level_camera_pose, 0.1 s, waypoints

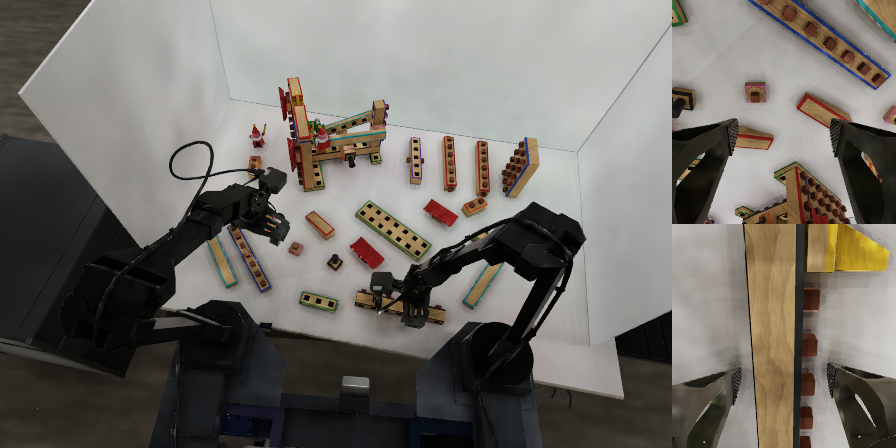R 197 983 320, 0 100 -1, 23 1 97, 68. L -162 830 455, 5 98 18, -90 -4 44, 68. Camera 996, 1 87 50, 100 -1 0
R549746330500600499523501597068 L460708364505598518410496544068

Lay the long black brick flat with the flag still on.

R549746329501600498522502598029 L460707364505598519410496544068
